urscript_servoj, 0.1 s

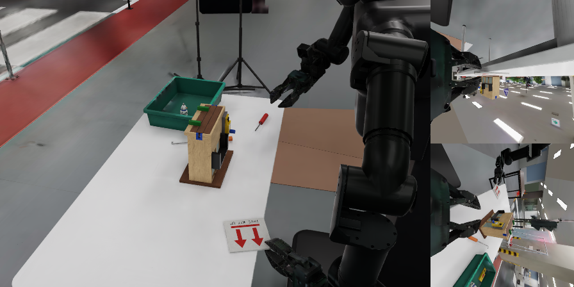R joints 9 -95 56 -115 -42 -43 6, 272 -211 173, 49 80 -33, 85 -53 0, 32. L joints -12 66 -96 -76 143 -8 -78, 210 311 4, 77 -63 -9, 8 -5 100, 24. Camera 152 1109 837, 21 -82 -54, -97 -25 0
servoj([0.1565, -1.6516, 0.9718, -2.0067, -0.7396, -0.7584, 0.1075]) # right
rq_move(166) # right
servoj([-0.2017, 1.1580, -1.6818, -1.3337, 2.4929, -0.1418, -1.3692]) # left
rq_move(188) # left

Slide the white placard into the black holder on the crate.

rq_move(168) # right
servoj([-0.2046, 1.1558, -1.6812, -1.3370, 2.4894, -0.1446, -1.3664]) # left
rq_move(189) # left
